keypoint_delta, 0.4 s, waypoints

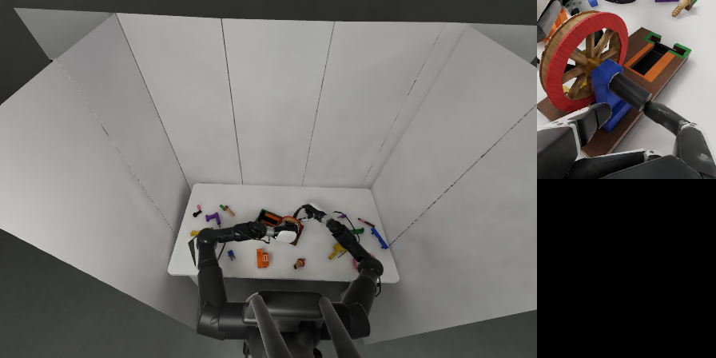R 184 1107 645, -84 53 -16, -22 -5 98, 30, tips -8 124 177, -6 176 177, -9 119 109, -35 125 113, -59 129 105. L 133 1096 587, 32 39 86, 84 31 -45, 29, tips 8 124 180, 8 176 179, 12 121 112, 39 124 115, 64 129 106. Camera 1200, 1 77 64, 100 -1 0

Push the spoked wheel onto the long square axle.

R509469496499503509502502500t500501500i500499500m500500500r500500500 L500500500505502497495498503t500501500
